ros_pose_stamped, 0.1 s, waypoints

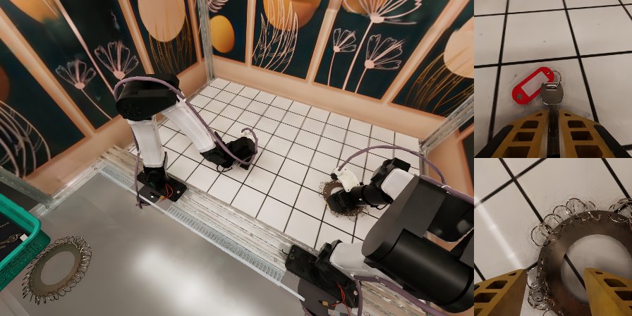R 237 -282 38, 22 36 -91, 85 -53 -1, 52. L 277 76 13, 76 -8 -64, -10 -100 0, 6. Camera -185 -131 637, 54 30 -79, 49 -87 0
right_pose: {position: {x: 0.2374, y: -0.2820, z: 0.0380}, orientation: {x: -0.855, y: -0.472, z: -0.187, w: 0.107}}
right_gripper: {position: 0.0518}
left_pose: {position: {x: 0.2769, y: 0.0760, z: 0.0125}, orientation: {x: 0.904, y: -0.045, z: 0.424, w: 0.021}}
left_gripper: {position: 0.0058}

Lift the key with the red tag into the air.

right_pose: {position: {x: 0.2217, y: -0.2916, z: 0.0650}, orientation: {x: -0.854, y: -0.476, z: -0.172, w: 0.120}}
right_gripper: {position: 0.0523}
left_pose: {position: {x: 0.2756, y: 0.0787, z: 0.0098}, orientation: {x: 0.907, y: -0.051, z: 0.417, w: 0.017}}
left_gripper: {position: 0.0000}
